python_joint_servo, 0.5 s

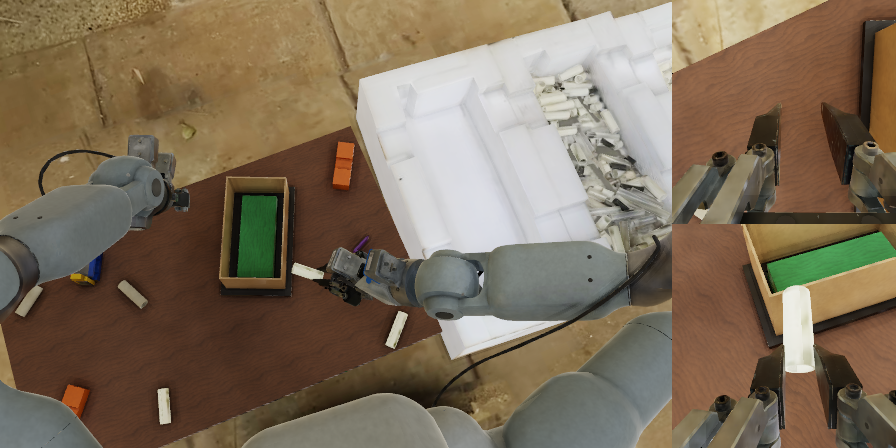R joints -1 25 -75 124 65 -18 13, 364 -53 293, 40 57 -71, 82 -57 0, 19. L joints 131 69 -58 -84 -146 26 -14, 578 165 285, 25 -8 -97, -31 -95 0, 27. Camera 98 -5 1447, 29 -9 -95, -29 -96 0
right.servo_j([-0.009, 0.442, -1.309, 2.168, 1.130, -0.322, 0.226])
right.gripper.move(0.019)
left.servo_j([2.295, 1.207, -1.008, -1.464, -2.541, 0.450, -0.238])
left.gripper.move(0.027)

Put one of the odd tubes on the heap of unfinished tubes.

right.servo_j([-0.093, 0.220, -1.259, 2.184, 1.078, -0.232, 0.137])
right.gripper.move(0.000)
